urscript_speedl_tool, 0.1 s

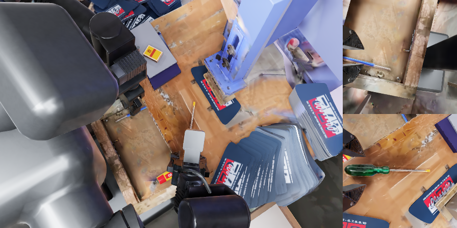R 50 897 94, 6 91 40, 99 0 -14, 49. L -134 947 257, -9 99 -14, -64 5 76, 25. Camera 957, 0 97 24, 100 0 0

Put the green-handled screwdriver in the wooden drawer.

speedl(in_tool([0.000, 0.000, 0.000, 0.00, 0.00, 0.00]), a=5) # right
rq_move(134) # right
speedl(in_tool([-0.109, 0.058, -0.091, 0.07, 0.14, -0.28]), a=5) # left
rq_move(193) # left
